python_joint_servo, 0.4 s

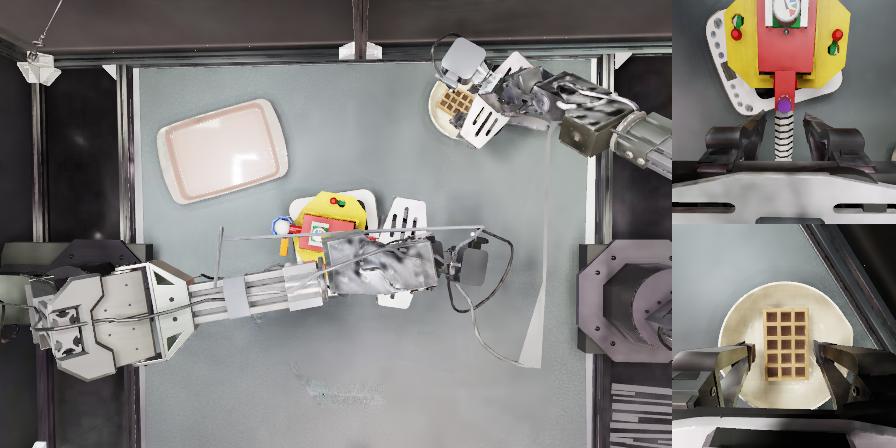R joints -52 17 26 15 27 -31, 330 -182 23, 20 32 -93, 84 -54 -1, 54. L joints 10 42 -35 3 89 15, 94 -43 114, 1 13 -99, 99 -16 -1, 37. Camera 149 -1 773, -3 6 -100, 0 -100 -6
right.servo_j([-0.902, 0.296, 0.447, 0.264, 0.472, -0.533])
right.gripper.move(0.054)
left.servo_j([0.178, 0.732, -0.612, 0.045, 1.552, 0.261])
left.gripper.move(0.037)

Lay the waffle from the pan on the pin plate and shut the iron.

right.servo_j([-0.902, 0.295, 0.443, 0.247, 0.471, -0.517])
right.gripper.move(0.040)
left.servo_j([0.177, 0.732, -0.611, 0.045, 1.552, 0.262])
left.gripper.move(0.023)
